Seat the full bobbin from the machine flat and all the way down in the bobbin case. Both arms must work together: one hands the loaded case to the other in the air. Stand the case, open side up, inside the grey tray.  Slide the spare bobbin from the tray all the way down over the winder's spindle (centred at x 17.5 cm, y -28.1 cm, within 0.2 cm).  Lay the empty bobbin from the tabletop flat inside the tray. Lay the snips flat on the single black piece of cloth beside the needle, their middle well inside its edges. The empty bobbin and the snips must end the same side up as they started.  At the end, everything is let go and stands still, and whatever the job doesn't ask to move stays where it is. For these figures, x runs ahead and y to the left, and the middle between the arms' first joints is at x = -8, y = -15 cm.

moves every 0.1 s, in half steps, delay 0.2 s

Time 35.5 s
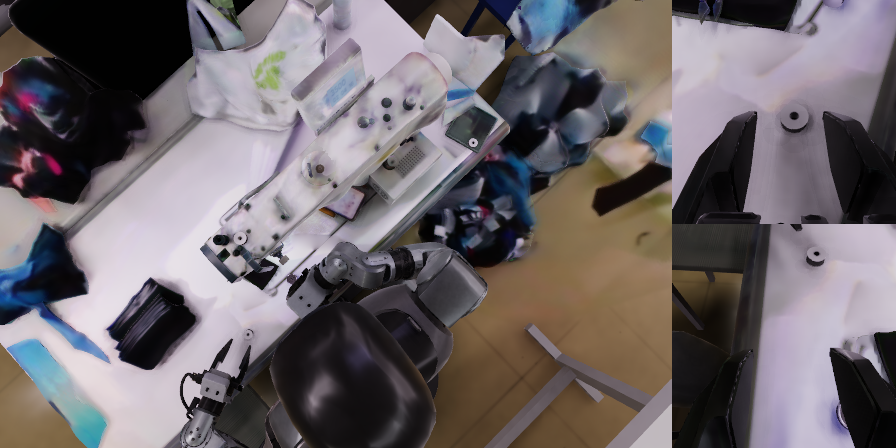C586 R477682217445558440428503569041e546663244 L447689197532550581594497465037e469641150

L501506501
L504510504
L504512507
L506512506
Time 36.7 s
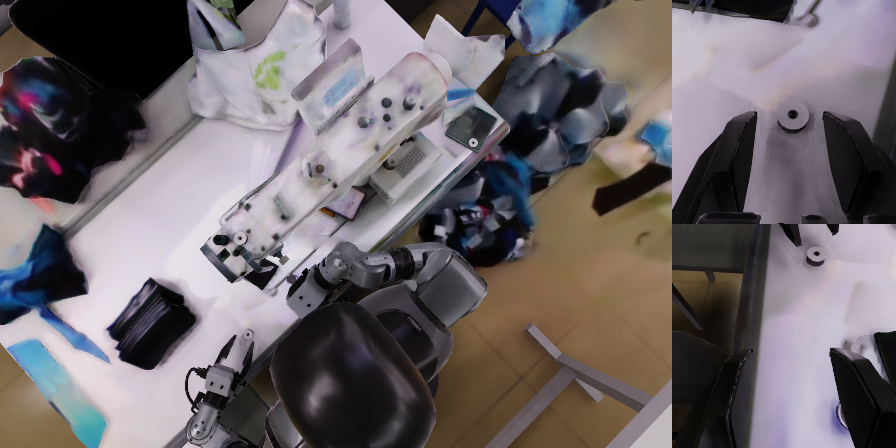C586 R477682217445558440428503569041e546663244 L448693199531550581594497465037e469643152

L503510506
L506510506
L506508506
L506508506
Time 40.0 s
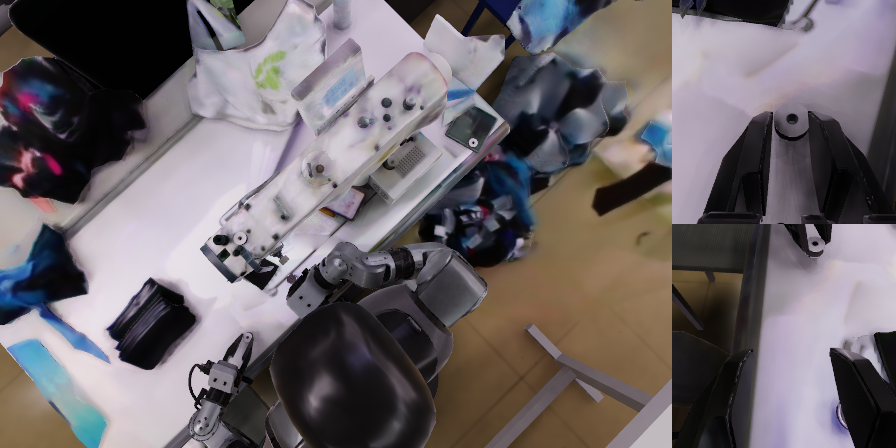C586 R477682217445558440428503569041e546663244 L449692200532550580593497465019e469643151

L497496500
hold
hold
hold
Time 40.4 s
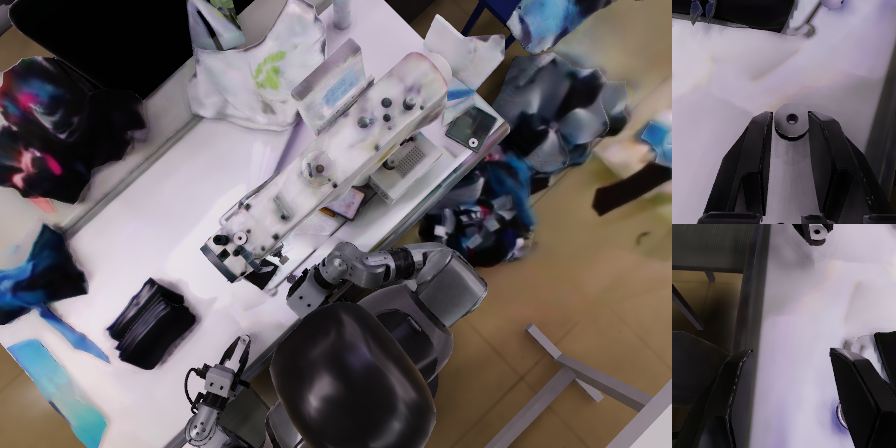C586 R477682217445558440428503569041e546663244 L448691199532550581594497465019e469641150

L509498506
L518500513500502500500
L526500520499504501500
L528502522499506501500
L533504521500506500500
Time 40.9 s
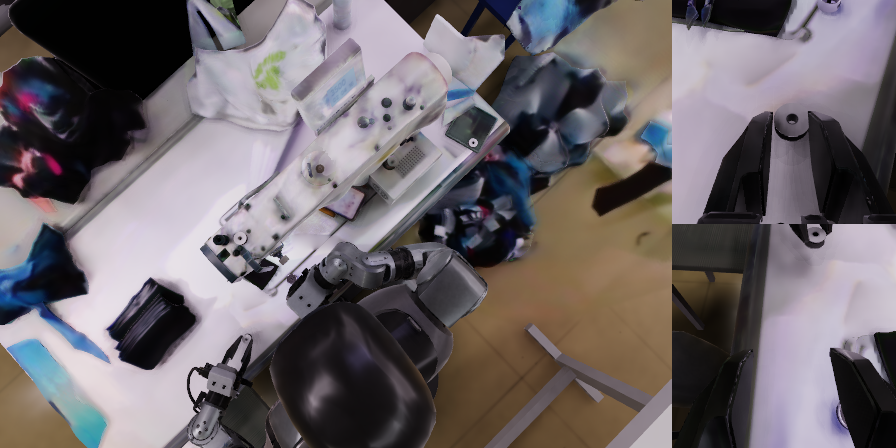C586 R477682217445558440428503569041e546663244 L450690200532549581594497465019e470641150

L533504521
L533504518500504500500
L530504518
L530504518499504499500
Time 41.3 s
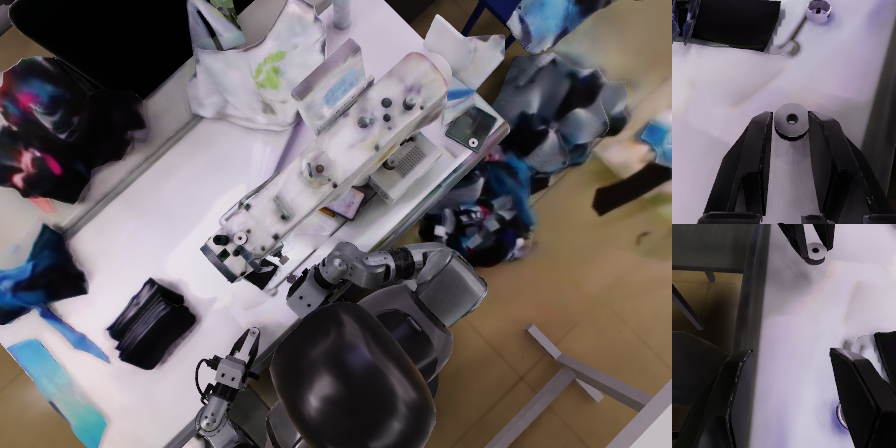C586 R477682217445558440428503569041e546663244 L454690204533550580593498462019e471640149

L531506520499504499500
L534506520499506499500
L534506520
L534506520500504497500
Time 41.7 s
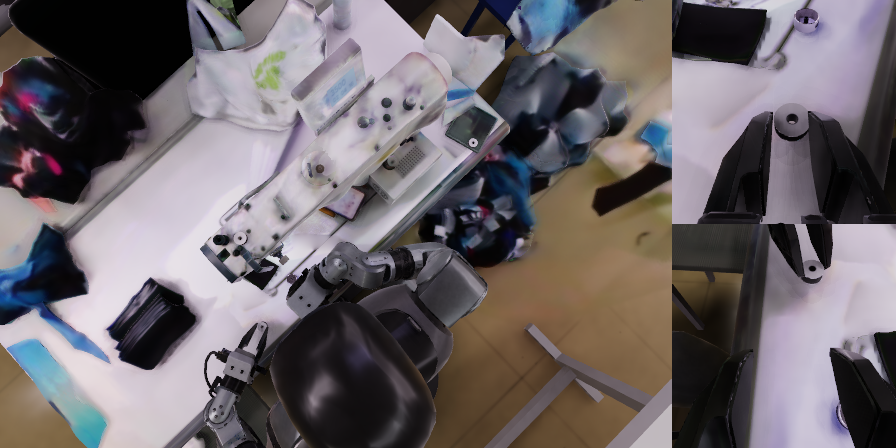C586 R477682217445558440428503569041e546663244 L459690207535550579592498460019e472639148

L536506521501504499500
L536506521500506500500
L527504515
L520512514
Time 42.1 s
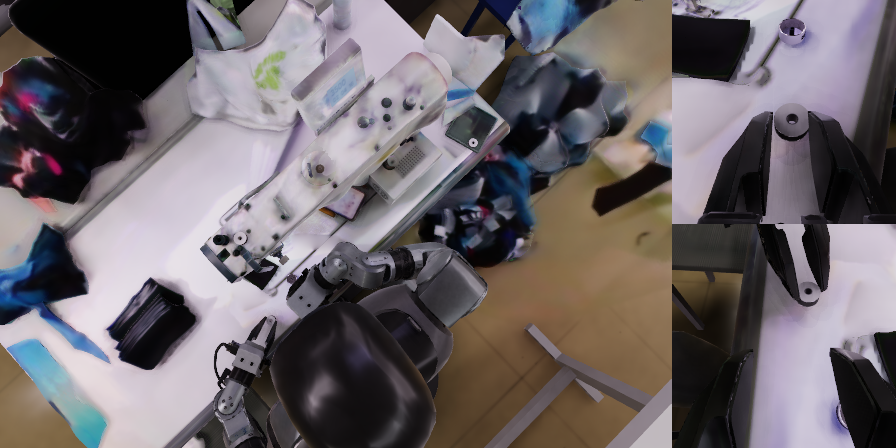C586 R477682217445558440428503569041e546663244 L463691210537550578591498459019e473640148

L517522514
L516522513
L511522503
L508520500
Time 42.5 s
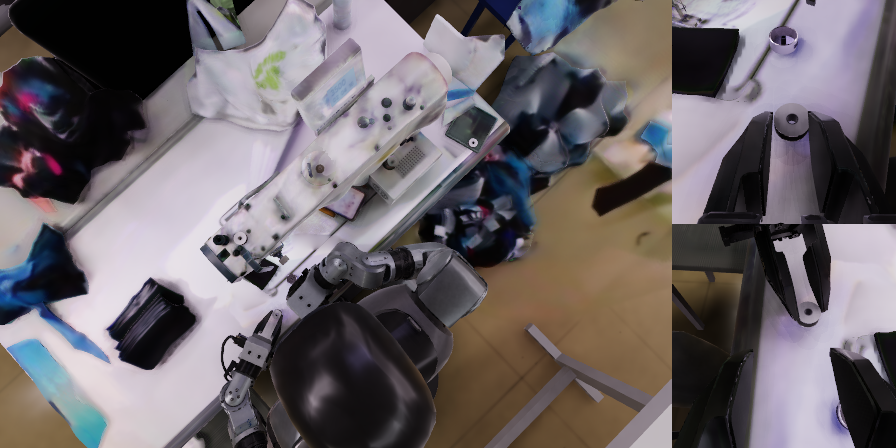C586 R477682217445558440428503569041e546663244 L466693213538550578590499457019e473641149

L506514500
L507508501
L507504501500502497514
L506502503500502497513
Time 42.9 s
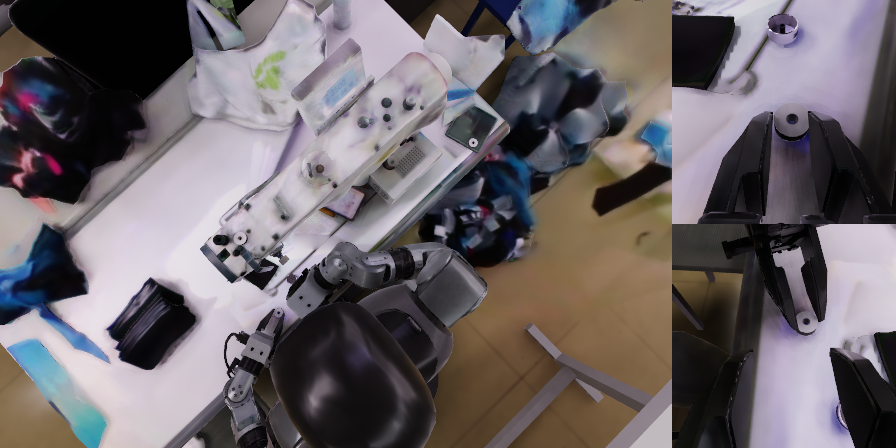C586 R477682217445558440428503569041e546663244 L466695213537550578590499457019e474643150

L506502503500500497509
L506502500
L504502501
hold
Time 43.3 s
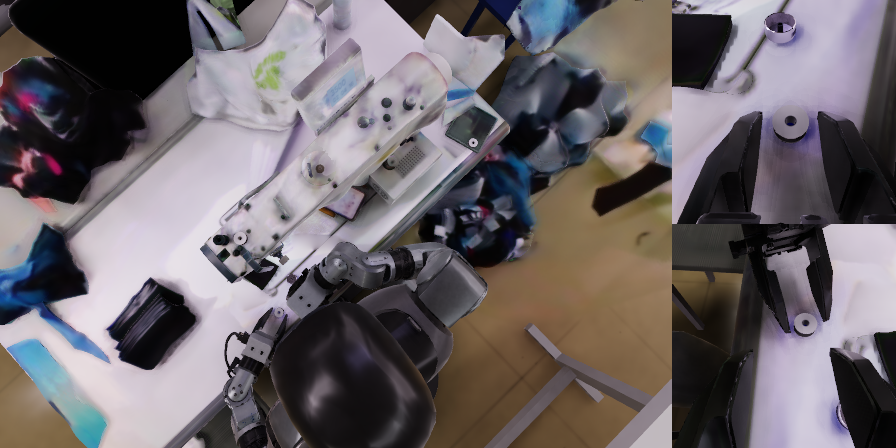C586 R477682217445558440428503569041e546663244 L467696213538550578590498457031e473644150

R494506497499496501494 L500496497
R489512494496494504494 L496490493
R486518492493492504500 L493486490
R486516492493492504500 L489482492
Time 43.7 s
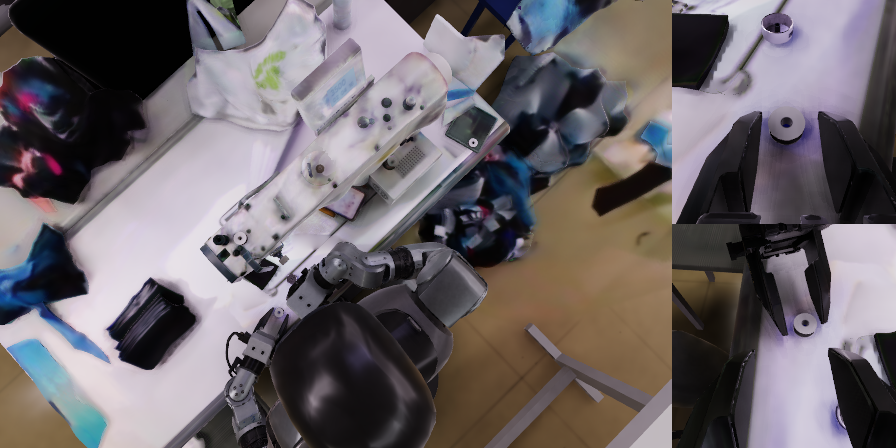C586 R477682217445558440427503569040e546663245 L467696213538550578590497457031e474644150

R486514492493492504500 L490484490
R487510493496494504500 L490484490
R487510493496494504500 L490484493
R489508494496494504500 L490486493
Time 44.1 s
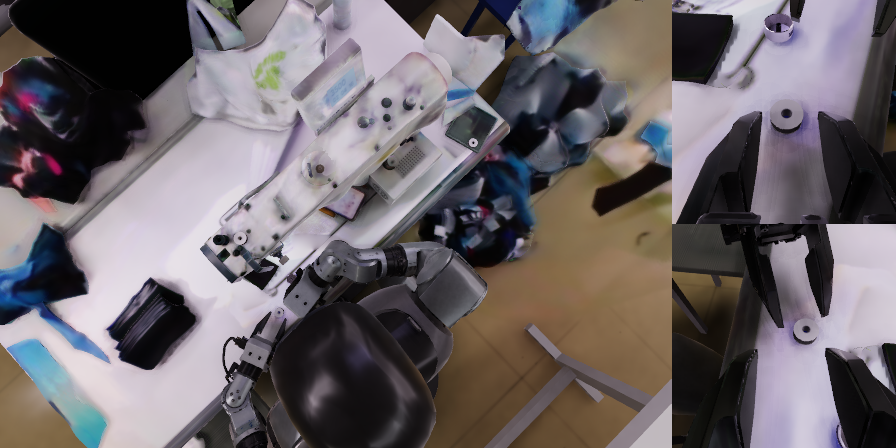C586 R474685216447555435424504565036e544663245 L466694211538550578590497458031e473641149

R490508496494496503500 L491488494
R493506496 L493490496
R493504496496498501500 L491492494
R494502497 L490492496
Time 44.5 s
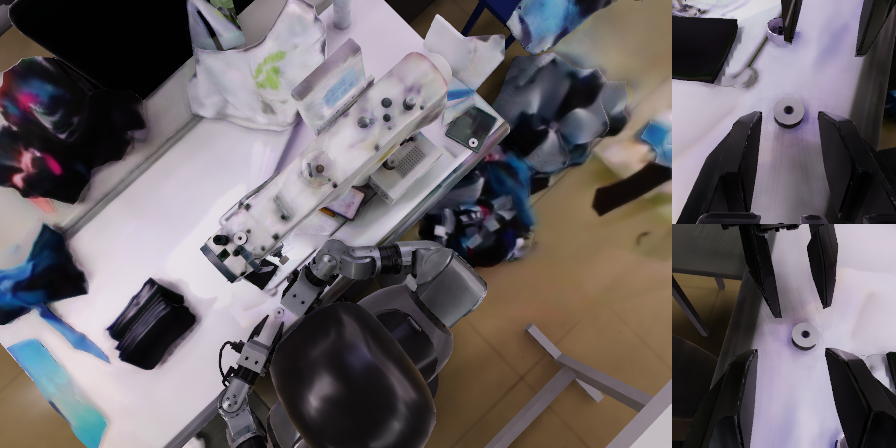C586 R473687215448553433422503562036e543663245 L465692210538550578590497457031e473640148

R494502497497496503500 L490492496
R494502497 L489494494
R493502499 L490494493
R493502499 L490494493
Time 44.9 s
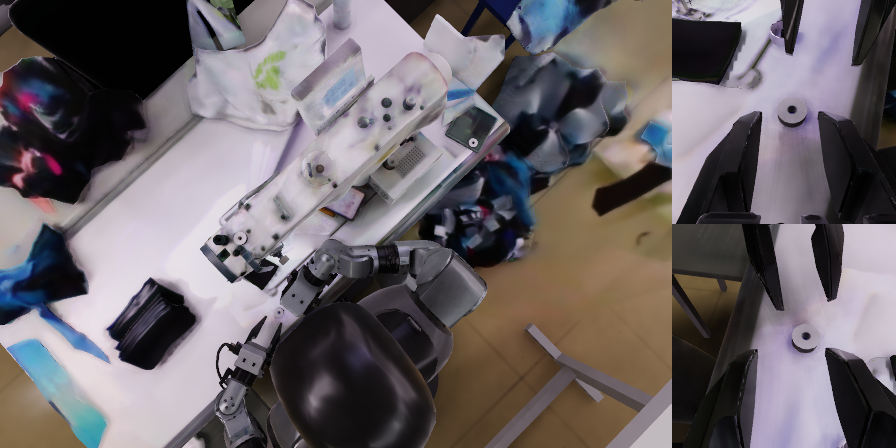C586 R472688214449551431421504561036e542663245 L464691209538550578590497457032e473639148

R493500499497498503500 L490494493
R494500497 L489494494
R494502497496498501500 L489494494
R494502497 L489494494
